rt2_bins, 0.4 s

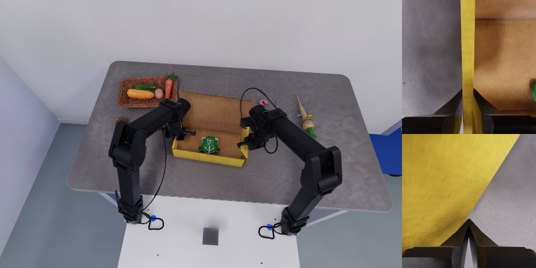R 295 -151 79, 0 15 -99, 39 -91 -14, 0. L 336 173 45, 4 1 -100, -9 -100 -2, 8. Camera -160 45 957, 50 2 -86, 7 -100 2

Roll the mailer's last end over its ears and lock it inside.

0 128 130 131 111 131 76 255 128 128 128 128 128 128 255
